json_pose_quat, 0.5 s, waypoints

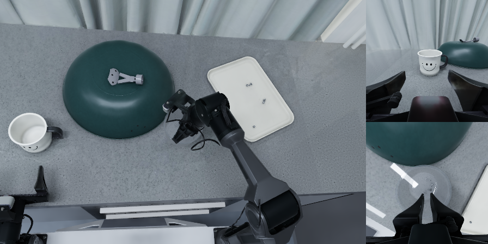R 323 -150 72, 19 8 -98, 71 -70 8, 13. L 184 300 69, 99 3 -12, 3 -100 -2, 100. Camera -4 4 847, 40 -17 -90, -4 -99 16
{"right": {"position": [0.323, -0.150, 0.072], "rotation": [0.002, 0.916, 0.388, 0.104], "gripper": 0.013}, "left": {"position": [0.184, 0.300, 0.069], "rotation": [0.017, -0.747, -0.006, -0.665], "gripper": 0.100}}

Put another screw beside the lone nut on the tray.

{"right": {"position": [0.319, -0.151, 0.027], "rotation": [0.001, 0.917, 0.398, 0.037], "gripper": 0.012}, "left": {"rotation": [0.016, -0.746, -0.007, -0.665]}}
